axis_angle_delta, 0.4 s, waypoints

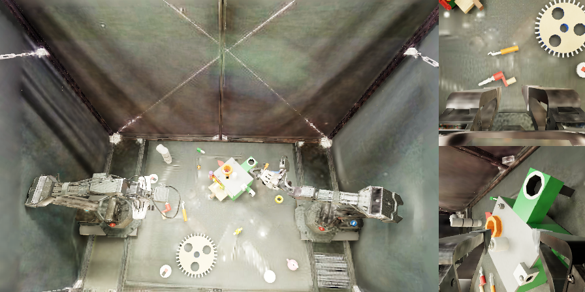R 184 -163 157, 58 61 -54, -9 -60 -79, 47. L 2 254 274, 0 -29 -96, -100 0 0, 24. Camera -223 0 1250, 44 0 -90, 2 -100 1

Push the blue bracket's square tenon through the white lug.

right position: -2.2 -6.0 -3.8; rotation: -0.81 -0.49 -0.33 32.6; gripper: 4.6
left position: 0.0 0.0 0.0; rotation: -0.76 0.40 0.50 0.1; gripper: 2.4
